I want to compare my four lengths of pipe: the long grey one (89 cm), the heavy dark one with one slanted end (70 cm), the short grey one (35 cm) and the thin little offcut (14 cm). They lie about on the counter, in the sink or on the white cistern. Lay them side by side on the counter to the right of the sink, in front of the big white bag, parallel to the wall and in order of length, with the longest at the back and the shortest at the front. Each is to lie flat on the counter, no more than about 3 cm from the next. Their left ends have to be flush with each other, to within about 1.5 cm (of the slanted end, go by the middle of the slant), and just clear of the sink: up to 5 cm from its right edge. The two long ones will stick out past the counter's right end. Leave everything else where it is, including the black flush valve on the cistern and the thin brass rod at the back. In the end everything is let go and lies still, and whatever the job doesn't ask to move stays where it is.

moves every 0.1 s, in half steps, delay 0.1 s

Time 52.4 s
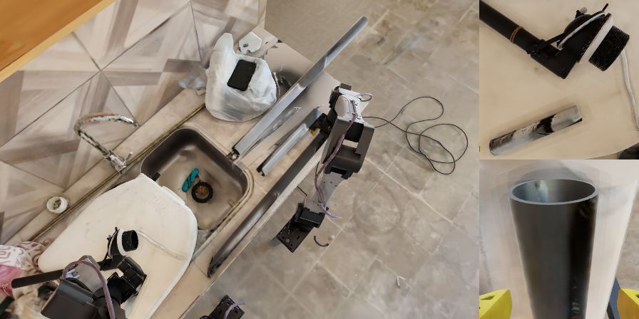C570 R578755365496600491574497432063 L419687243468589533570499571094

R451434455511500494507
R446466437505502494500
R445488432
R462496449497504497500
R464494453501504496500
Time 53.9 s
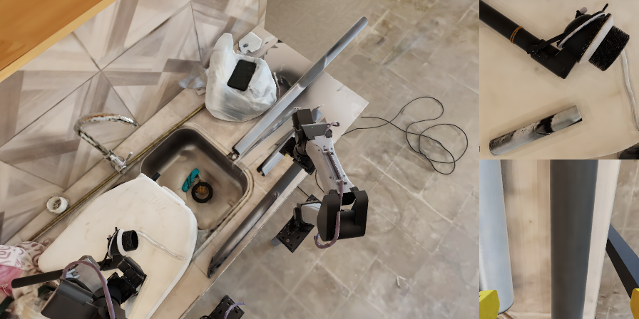C570 R548741334504600503576499435076 L419687243468589533570499571094

R454496437502510494500
R454498437501512493500
R468500451501512493500
R471506454501514493506
R466512450501514493506
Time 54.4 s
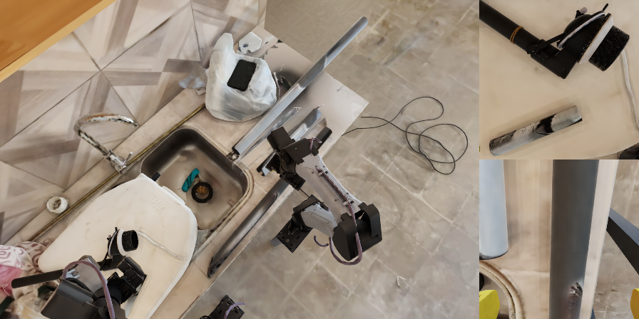C570 R537739321505600506578500437077 L419687243468589533570499571094

R473530455499514492500
R485546469499516492500
R497558485499516492500
R504562495501512493500
R508562499499508492500
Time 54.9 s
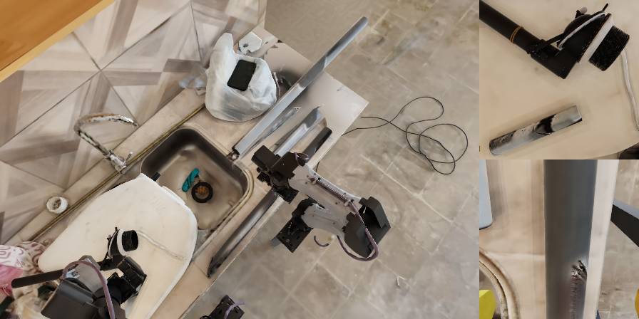C570 R531747314507600506575499434081 L419687243468589533570499571094

R513556498497504492500
R510542498497502492500
R510534498497500492500
R508532499498500493500
R510530498498500493500
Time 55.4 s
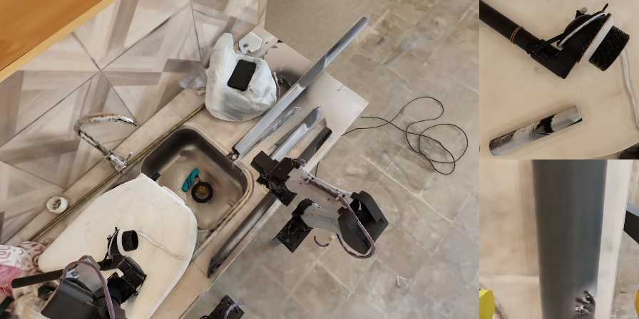C570 R531756314507600507574499433081 L419687243468589533570499571094

R510526498497500492500
R510522498497500492500
R508522499498500493500
R510522498498500493500
R510522498498500493500
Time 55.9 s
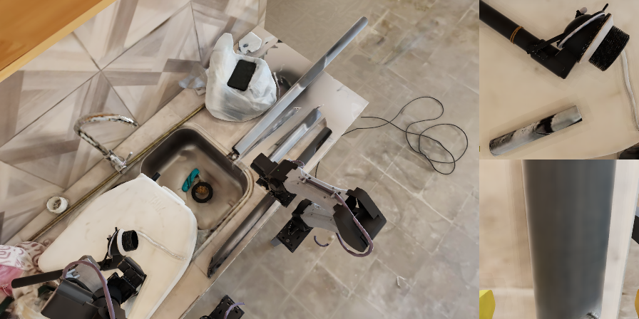C570 R531760314507600506574499432081 L419687243468589533570499571094

R510516498498500493500
R508512499498500493500
R508508499498500493500
R508508499498500493500
R508506499498500493500
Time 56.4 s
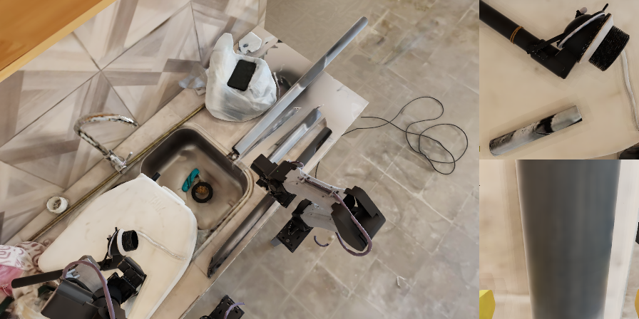C570 R531761314507600506574499432081 L419687243468589533570499571094

R508506499498500493500
R507504501
R504504501
R504502501
hold
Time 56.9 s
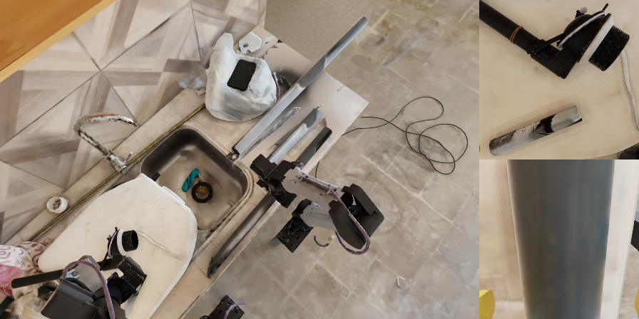C570 R532762313510599506574496433081 L419687243468589533570499571094

hold
hold
R500500500500500500460
R500500500500500500460
R500500500500500500460
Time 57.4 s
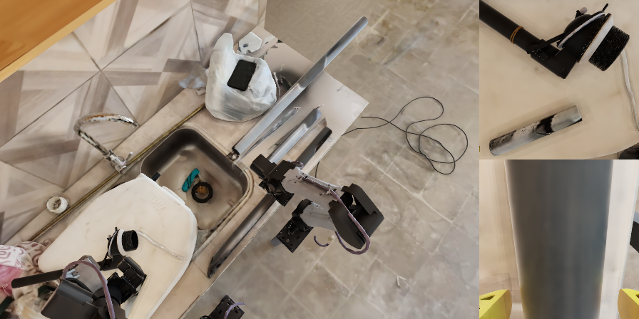C570 R532762313510599506574496433052 L419687243468589533570499571094

R500500500500500500460
R501500498498500499460
R501500498498500499460
R501500498500500500460
R500480500
R500460500
R499426510
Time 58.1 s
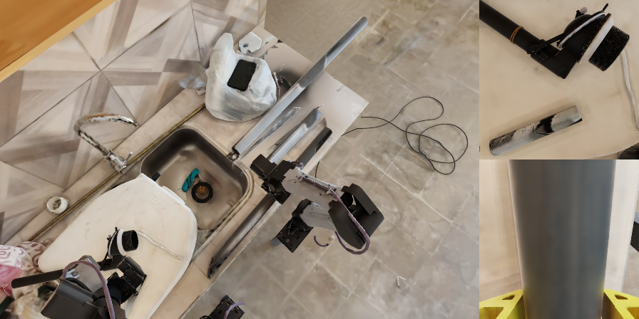C570 R533762312512599504574494433040 L419687243468589533570499571094

R485394532508500509490
R473390574517500517490
R477404597520498520490
R496428600515496516490
R510444596509492508490
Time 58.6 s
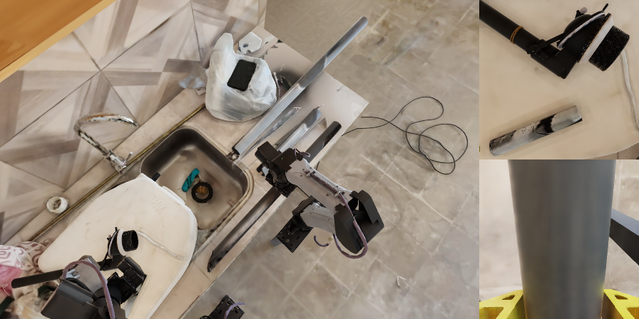C570 R536750318513599502570492430040 L419687243468589533570499571094

R504454575508488507490
R502456581511486509490
R505456592513488509490
R507456596513490509490
R508458604515492510490
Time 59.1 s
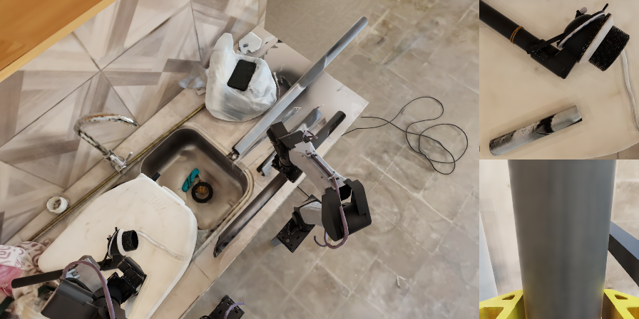C570 R541748329514599497571488430040 L419687243468589533570499571094

R510458608516492509490
R512460608516492509490
R514458610516492509490
R517458612516492509490
R515458611516492509490
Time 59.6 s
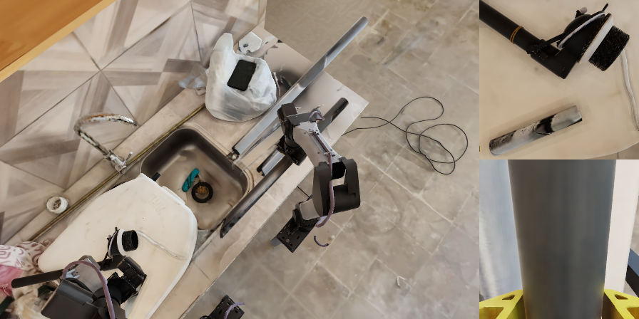C570 R546748344513599496571488431040 L419687243468589533570499571094

R517456612518494507490
R518456613518494507490
R518454613519494508490
R521454613519494508490
R521452613519496506490
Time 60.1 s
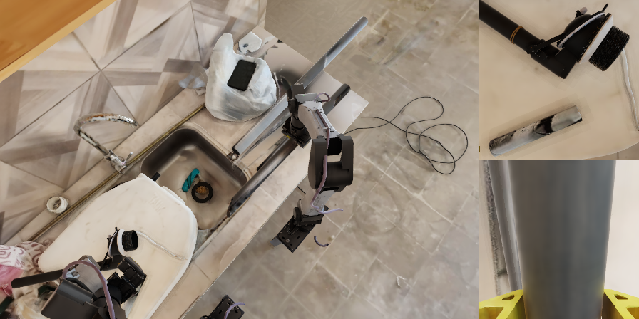C570 R552748361511599497572489431040 L419687243468589533570499571094

R521452608519496506490
R524450607517496504490
R525448609517496504490
R526448607519496506490
R527448610519496506490
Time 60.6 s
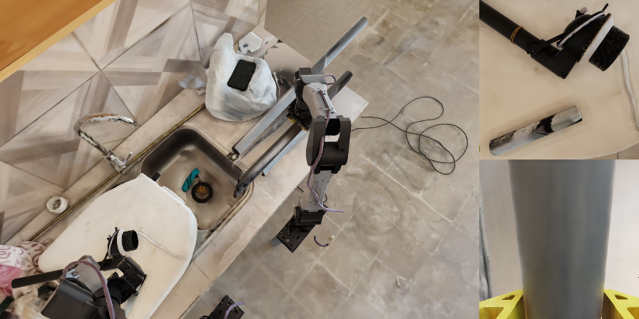C570 R557749378511599496572490431040 L419687243468589533570499571094

R528446609519498506490
R525448600520498504490
R525452603520498504490
R526452599520498504490
R524452592520498504490
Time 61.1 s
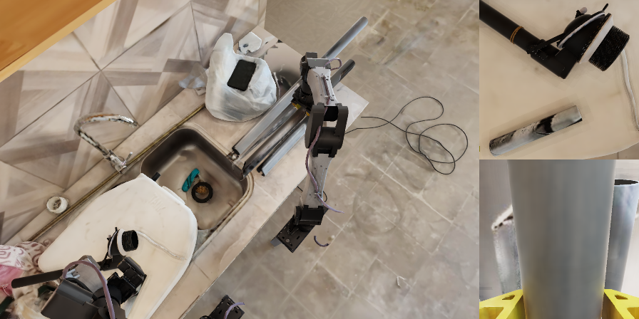C570 R563750394510599495572489431040 L419687243468589533570499571094

R522456579521498503490
R518456565521498503490
R513456559521498503490
R512454553520498504490
R511450549520498504490
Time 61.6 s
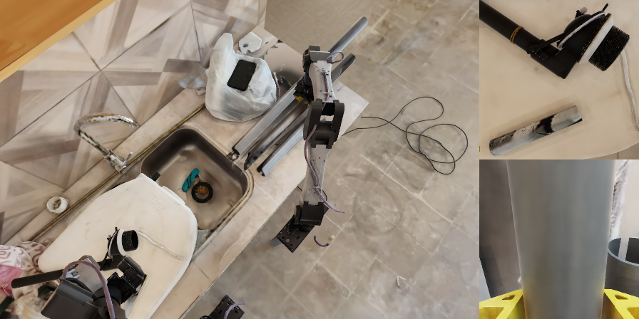C570 R566755404510599495572490431040 L419687243468589533570499571094

R507444541521498503490
R507442535521498503490
R504444532521498503490
R504448532521498503490
R504454530519498503490
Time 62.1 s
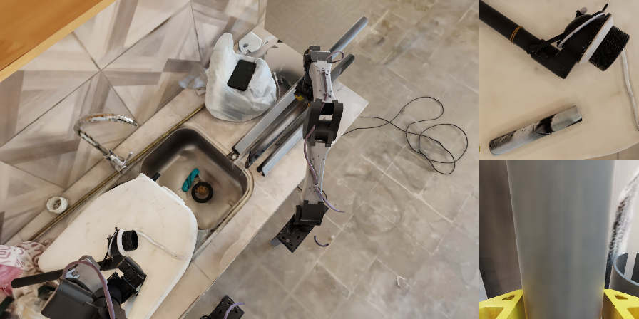C570 R567757406509599495572490431040 L419687243468589533570499571094

R503458527519498503490
R503458524517500502490
R503456521516500503490
R504452517514500502490
R504452517514500502490
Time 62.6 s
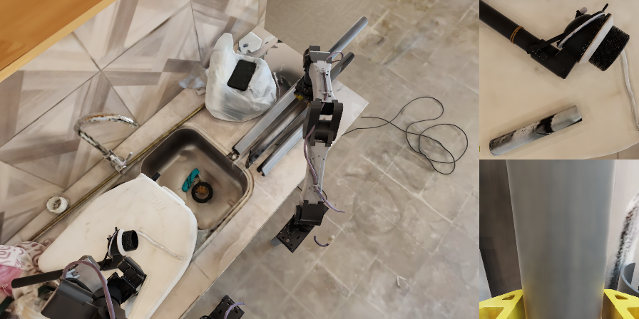C570 R567758407509600497572491431040 L419687243468589533570499571094

R504452517514500502490
R504452517513500503490
R503452515513500503490
R501452520514500502490
R500454518514498502490
R498458517513498500490
R497466510510498501490
R498468509508500499490
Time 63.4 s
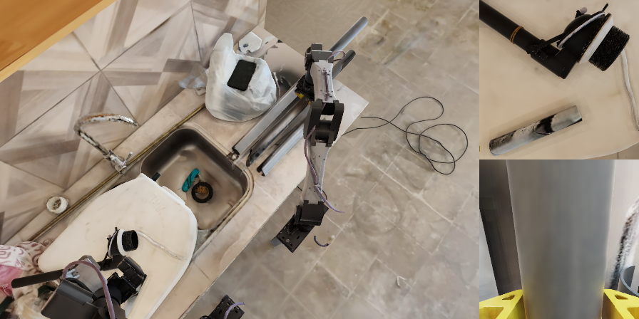C570 R567757409508600500572494431040 L419687243468589533570499571094

R500470506508500499490
R500476506506500500490
R500486500
hold
R500508497
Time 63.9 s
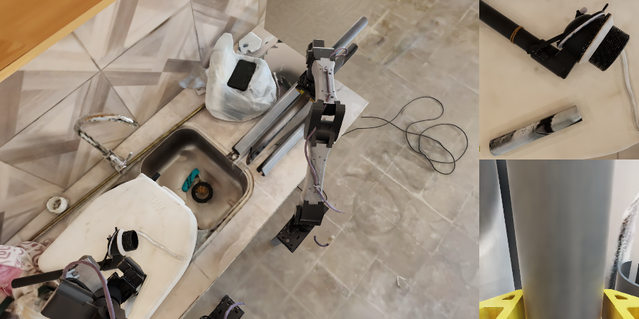C570 R567752410508600504573497431040 L419687243468589533570499571094

R500510497
R498510496
R498524493
R496536489
R496540483
R496538480494500500490
R496532486
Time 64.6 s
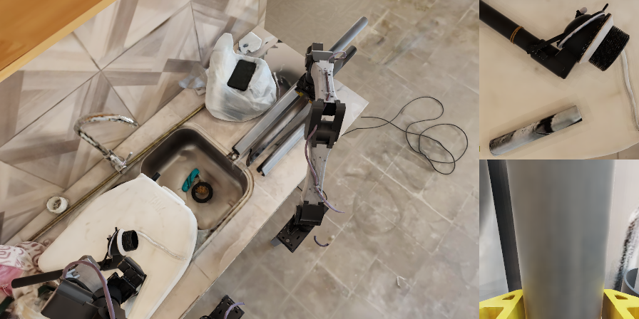C570 R567756409508600504573497431040 L419687243468589533570499571094

R497524492
R497520492
R496516489
R496518489
R496520489
